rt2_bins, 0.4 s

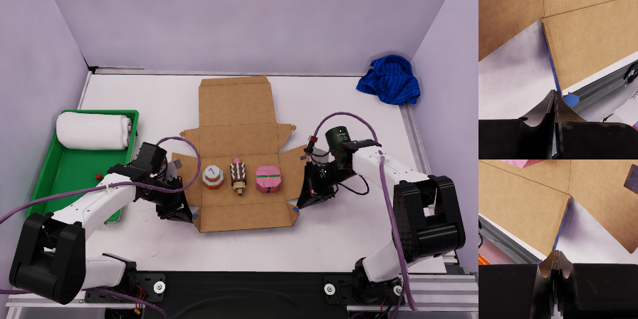R 218 -153 65, 0 60 -80, 10 -80 -60, 0. L 174 146 64, 10 -56 -82, 10 -82 56, 0. Camera -178 9 943, 52 1 -85, 1 -100 0

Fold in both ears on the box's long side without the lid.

0 128 128 128 127 128 128 255 128 128 128 128 128 128 255
